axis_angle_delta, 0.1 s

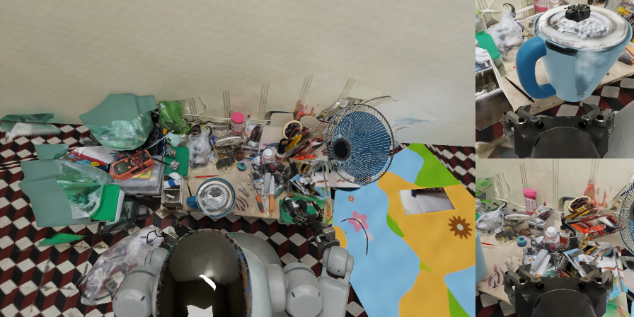R 301 -340 276, 79 20 -58, 25 -97 1, 97. L 267 165 112, 63 -33 -70, -47 -88 -1, 97. Camera 71 -43 1368, 39 -1 -92, -2 -100 1

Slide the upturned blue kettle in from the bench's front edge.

left position: 0.5 -4.0 -2.5; rotation: -0.82 0.57 -0.08 0.7
